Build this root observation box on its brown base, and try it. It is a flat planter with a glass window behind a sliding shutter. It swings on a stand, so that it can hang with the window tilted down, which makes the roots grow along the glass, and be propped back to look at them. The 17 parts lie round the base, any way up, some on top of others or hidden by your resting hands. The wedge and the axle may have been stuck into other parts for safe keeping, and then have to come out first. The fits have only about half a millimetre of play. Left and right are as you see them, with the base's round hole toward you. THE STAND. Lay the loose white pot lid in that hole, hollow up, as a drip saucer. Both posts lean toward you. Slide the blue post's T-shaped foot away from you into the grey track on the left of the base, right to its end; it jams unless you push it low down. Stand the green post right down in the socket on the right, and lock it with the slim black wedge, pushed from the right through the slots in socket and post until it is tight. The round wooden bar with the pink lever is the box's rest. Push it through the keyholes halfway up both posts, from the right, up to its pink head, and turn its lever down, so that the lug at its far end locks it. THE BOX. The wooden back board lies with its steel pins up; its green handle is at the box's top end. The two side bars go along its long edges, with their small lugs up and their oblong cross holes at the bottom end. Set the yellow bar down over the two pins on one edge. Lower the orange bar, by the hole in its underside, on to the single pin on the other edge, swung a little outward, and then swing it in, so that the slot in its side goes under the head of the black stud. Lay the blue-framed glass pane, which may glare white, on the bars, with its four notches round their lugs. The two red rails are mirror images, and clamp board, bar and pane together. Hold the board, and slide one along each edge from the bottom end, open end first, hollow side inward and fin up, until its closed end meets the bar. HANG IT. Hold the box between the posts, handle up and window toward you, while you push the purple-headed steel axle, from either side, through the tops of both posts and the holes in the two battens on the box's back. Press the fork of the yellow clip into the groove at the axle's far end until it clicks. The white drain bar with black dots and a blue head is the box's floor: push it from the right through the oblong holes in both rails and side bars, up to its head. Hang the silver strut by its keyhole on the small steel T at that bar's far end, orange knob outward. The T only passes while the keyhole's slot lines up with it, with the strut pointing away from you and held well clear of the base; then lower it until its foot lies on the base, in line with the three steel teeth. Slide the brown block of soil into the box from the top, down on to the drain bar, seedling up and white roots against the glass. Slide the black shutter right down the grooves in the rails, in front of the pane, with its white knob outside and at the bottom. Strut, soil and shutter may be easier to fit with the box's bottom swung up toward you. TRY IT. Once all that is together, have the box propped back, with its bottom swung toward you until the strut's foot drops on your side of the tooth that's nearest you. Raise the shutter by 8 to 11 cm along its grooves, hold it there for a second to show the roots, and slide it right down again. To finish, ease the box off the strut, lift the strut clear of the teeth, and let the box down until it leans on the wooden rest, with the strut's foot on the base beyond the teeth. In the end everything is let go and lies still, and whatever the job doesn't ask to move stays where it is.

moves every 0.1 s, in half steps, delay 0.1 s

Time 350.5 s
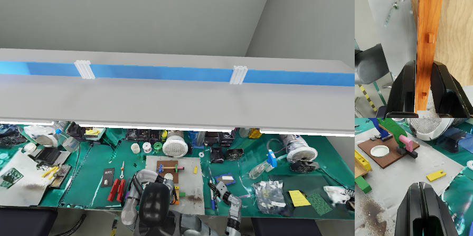C550 R554731313433538564569501572000e562707242 L493757292502600501518498598015e461694310

L500508500
L500506500
L502506500
L502506502
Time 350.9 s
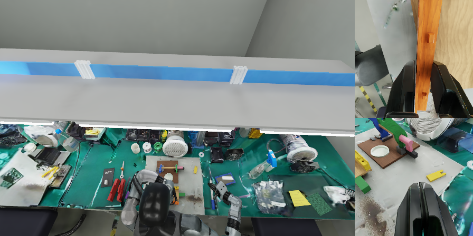C550 R554731313433538564569501572000e562707242 L492759292502600501518499598015e460695310

L502508500
L502508500
L502504500
hold
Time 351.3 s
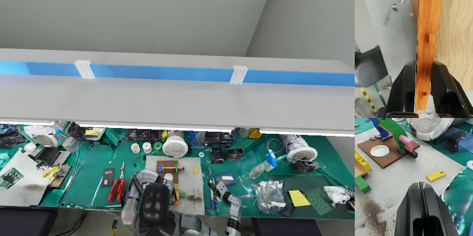C550 R554731313433538564569501572000e562707242 L492760292501600501518499598015e461696310

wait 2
L500502500500500500520
L500500500500500500520
L500498500500500500515
hold
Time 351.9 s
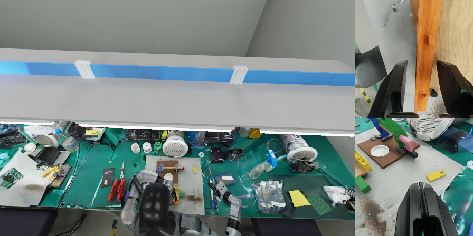C550 R554731313433538564569501572000e562707242 L492760292501600501518498598032e461696310

hold
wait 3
L512496499
L520494496
L524494494
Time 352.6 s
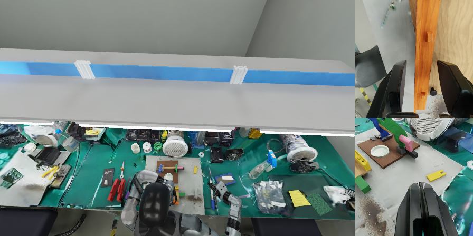C550 R554731313433538564569501572000e562707242 L493760292502600502518498598033e461696310

L522494494
L516496497
L514496499500498502500
L512496499
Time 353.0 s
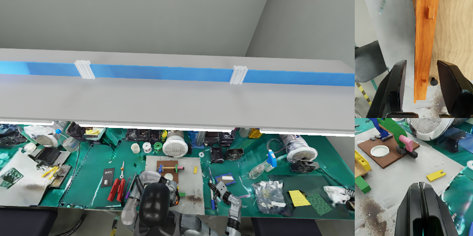C550 R554731313433538564569501572000e562707242 L497759292502600502518497598033e465695309

L514496499500496502500
L508498499
L506498503498492502500
L503500508498490502500
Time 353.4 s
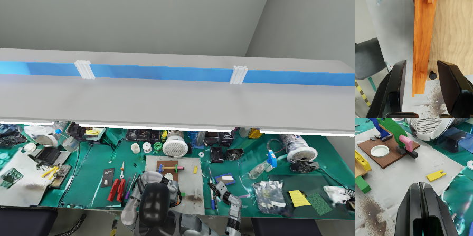C550 R554731313433538564569501572000e562707242 L499758292501600503516497599033e467694308

L503500508498488500500
L501500508498490500500
L501500506500492500500
L499500506500494502500
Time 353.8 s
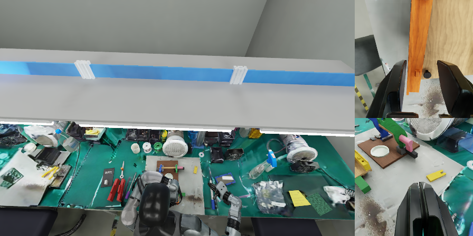C550 R554731313433538564569501572000e562707242 L500758293501600502511498599033e467694308

L499500506500492502500
L499500508500492500500
L499500508500492500500
L499500508500492500500
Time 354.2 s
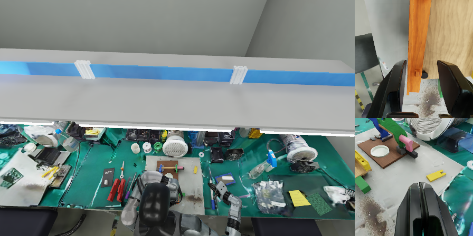C550 R554731313433538564569501572000e562707242 L500758294501600502507498600033e467694308

L498500504500492500500
L499500506500492500500
L499500508500492500500
L499500508500492502500
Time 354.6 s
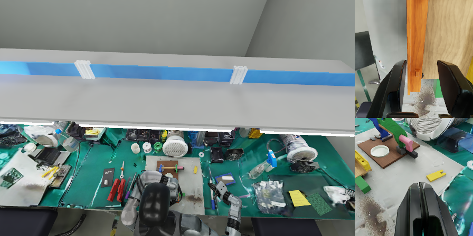C550 R554731313433538564569501572000e562707242 L500758295501600502502498600033e466693309

L499500508500490502500
L499500508500490500500
L499500506500494500500
L499500506
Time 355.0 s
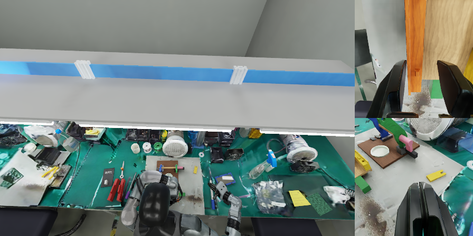C550 R554731313433538564569501572000e562707242 L500758296500600502498498600033e466693309

hold
hold
hold
L500490496
L499480490
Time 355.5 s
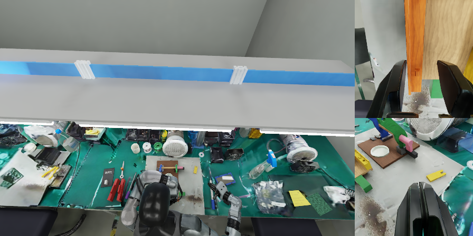C550 R554731313433538564569501572000e562707242 L500758297501600502497498600033e466693309

L499482488
L499478490
L499472494
L502466496
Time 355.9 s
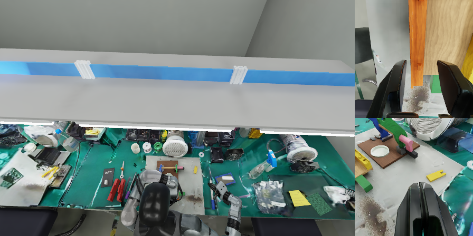C550 R554731313433538564569501572000e562707242 L500755296500600503496497600033e466690309

L499466494
L499472494
L499484494
L501494494
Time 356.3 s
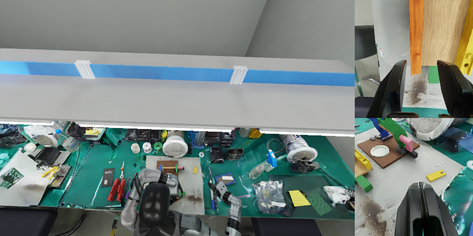C550 R554731313433538564569501572000e562707242 L500749296500600503496497600033e465686308

hold
hold
hold
Le495528506
Le491558509
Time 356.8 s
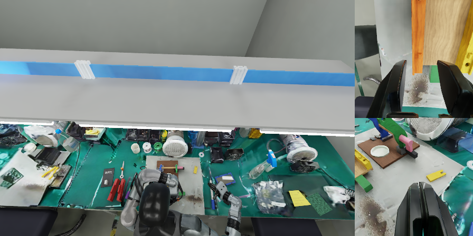C550 R554731313433538564569501572000e562707242 L500749296500600503496497600033e465687308

L500500496e491580507
L502494502e494564501
L502494502
L502494500
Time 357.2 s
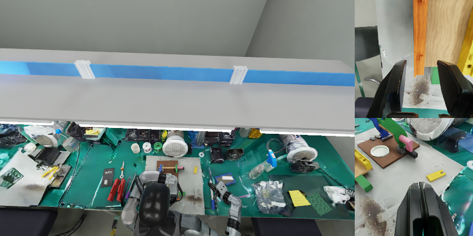C550 R554731313433538564569501572000e562707242 L499749295500600502496498600033e464697309

hold
L502500496
hold
hold
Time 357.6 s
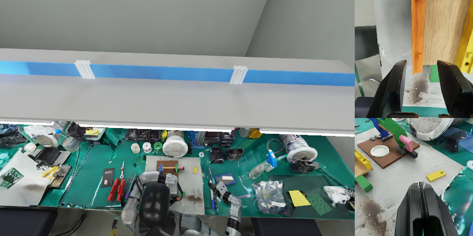C550 R554731313433538564569501572000e562706241 L500749296500600503496497600033e463699309

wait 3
R501496494497520506540 L496496502491484487500
R505492490491542511540 L495490506481468472500
R509488489487556513540 L493484511479458462500
R514484497487558511540 L499480510480460458500e410530500
R524492504483560508538 L499478510480460456500e413532490
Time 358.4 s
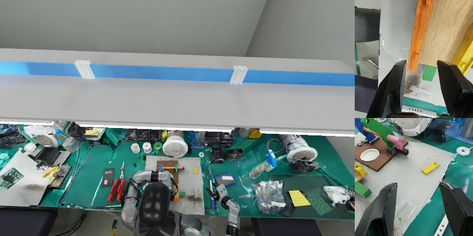C550 R555731310448540575584510553050e560704234 L497748297515599492476511597033e452704310

R535502509478560504524 L497478512480460456500
R554514521476558498508 L497476510478460456500
R569524530475558494500 L495474514478460456500
R584534545477560488500 L491474515478460456500
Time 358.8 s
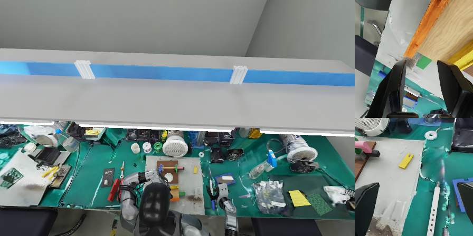C550 R562732312477550583597514518081e559701232 L495746299542589485457534584033e436711305

R595540554481562484500 L489474517478460456500
R595550554484562481500 L485472517478462456500
R593556550488564481500 L484472519478462458500
R578558539492564483500 L480474520476462458500
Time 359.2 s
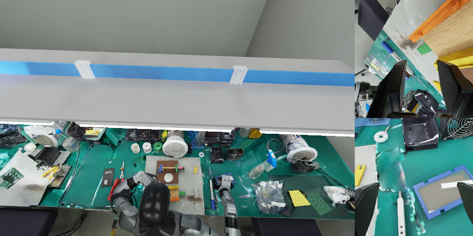C550 R577737324513557581598504481081e563704243 L492743300567573485450560563033e424719295

R565556532496564482500 L477474518476462458500
R546554520500564482500e475576554 L473476518474460458500
R535550513504562482500e464580553 L469476517476462460500
R522542502506562481500 L467476517474462460500
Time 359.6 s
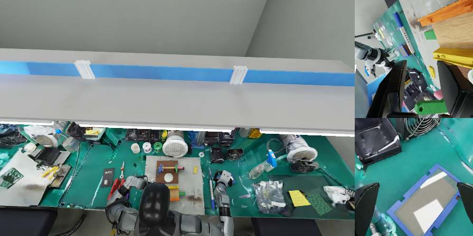C550 R586745330543555571586498449081e562713253 L489740302584554491454579540033e418724283

R514534499508562479500 L465478517472462460500
R499530490512562481500 L463480515470462460500
R491528485515560483500 L463480515468462461500
R478524476517560484500 L461478513468464459500
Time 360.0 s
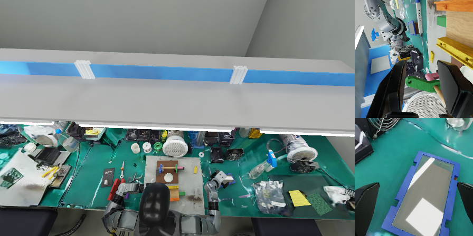C550 R587755329574548548556496417081e551727262 L482737305595529507470595511033e416728268

R470522473517560484500 L459478512466464459500
R479506484513538487500 L457480510466464459500
R490492499507514489500 L457480508464464459500
R497484510503498492500 L454482506464464459500
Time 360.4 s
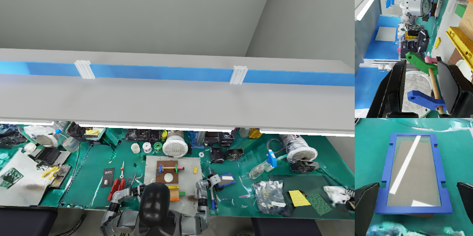C550 R584761324587542524527500404081e541734267 L474735307596509526494599486033e416728257

R491488515504496496500 L452484506462464459500
R491488515502496496500 L450486506460464459500
R491488515502494496500 L450486504460464459500
R491488515502494496500 L448490503458464461500
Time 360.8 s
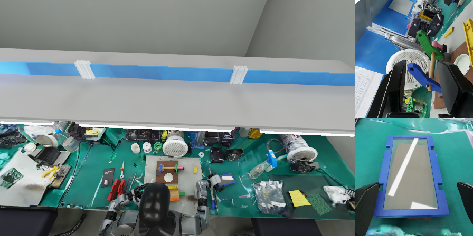C550 R584761323588541523526500403081e541734267 L466733308588496547522591466033e416726247

R491488515504494496500 L446490503458464461500
R491488515504494496500 L446492501458464461500
R491488515504494496500 L444494499459464463500
R491488515502494496500 L442498497457464466500
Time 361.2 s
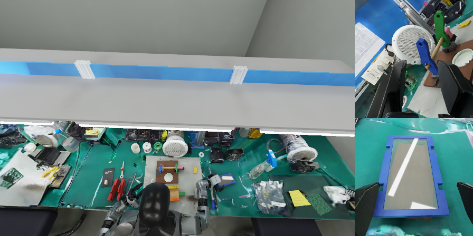C550 R584760323588541523526500403081e541734267 L455732309574492567550573454033e416721239

R491488515502494496500 L442500497457464466500
R491488515502494496500 L439504495457462466500e504452459
R491488515504494496500 L439508493455462468500
R491488515504494496500 L437514487455462470500
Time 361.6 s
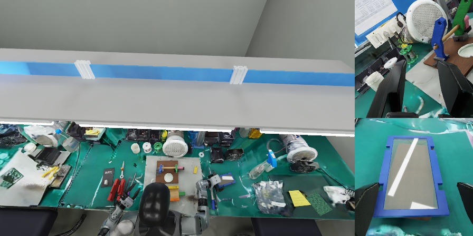C550 R584760323588541523526500403081e541734267 L444733308554499584573549453033e416712232

R493490513502496496500 L436518485453462470500
R493492511 L430524484455458472500
R493492511 L428532480458456474500
R493492511 L420546475462452475500
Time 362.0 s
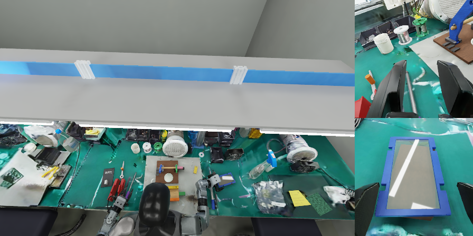C550 R584760324588541524526500404081e541734267 L432736306534515593590524464033e417703227

R493492511 L415556471466448475500
R495494508 L409574468479450472500
R497494508 L407588464493452468500
R497494508 L441564473498470478500
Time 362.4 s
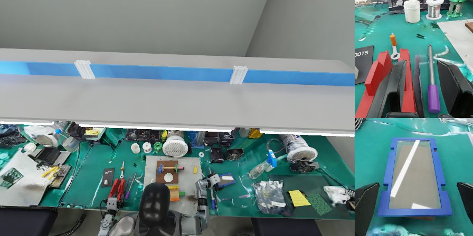C550 R583760324588540525527500404081e541734267 L416745303508524597599505491033e418702225

R497496506 L476536476495488490500
R497496506 L501514484494500499500
R497496506 L505508490
R497496506 L507506489
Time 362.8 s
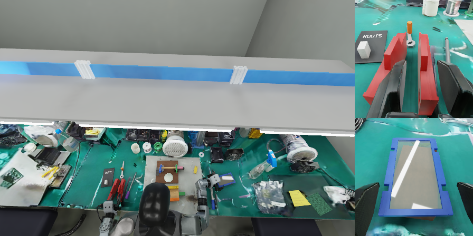C550 R583760324588540525527500404081e541734267 L410751301500524597600498501033e420708225

R497496506 L507506491
R497496506 L505504492
R496496504 L505506492
R496496504 L505506492
R496496504 L505506492
R496496504 L507504491
R496496504 L507504491
R496498504 L505504492
R496498504 L505504494
R498498504 L505504494
R498498504 L505504492
R498498502 L505504494
L505504494
L505504494
L505504494
R506502503 L505504494
R513506507 L503504494
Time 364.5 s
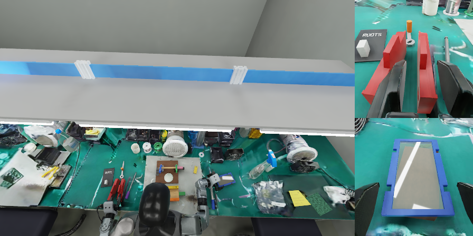C550 R583759325588539526528500404081e541734268 L410751300500524597600498501033e420708225

R519508506 L504502496
R520506504
R520504504
R514500503
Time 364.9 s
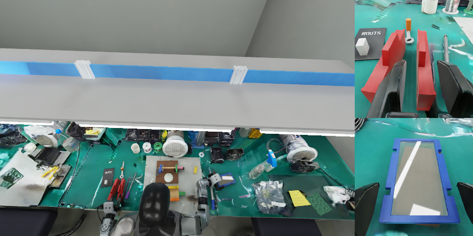C550 R585761326588540526528500404081e541733269 L411751300500525597600498500033e420708225

R512500503
R512502503
R514502503502502498500
R516502503
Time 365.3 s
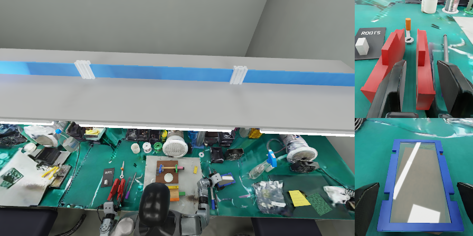C550 R587762326588540526528499404081e541733270 L411751300500525597600498500033e420708225

R514500503
R512500503
R512498503
R510498503
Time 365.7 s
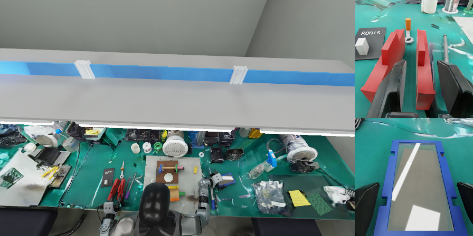C550 R588762327588539525528500404081e542733271 L411751300500525597600498500033e420708225

R512498503
R512498503
R512500503
R512500503
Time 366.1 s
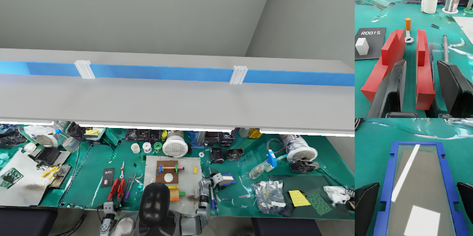C550 R590763327588539525528500404081e542732271 L411751300500525597600498500033e420708225

R512500503
R512498503
R512498503
R510498501
